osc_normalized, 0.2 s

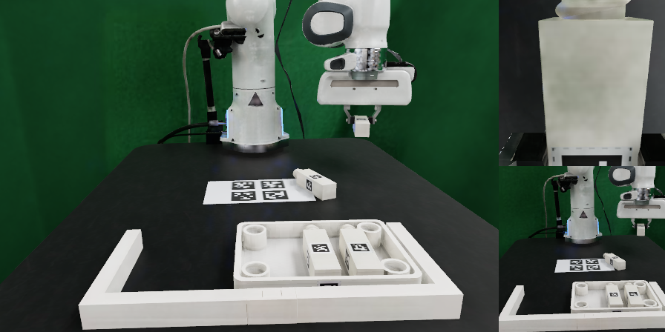R 171 228 113, 0 0 -100, 29 96 0, 30. Camera 1021 -97 274, -95 7 -29, 9 100 -2

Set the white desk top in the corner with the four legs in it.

[0.261, -0.174, -0.005, -0.005, -0.007, 0.047, 0.52]
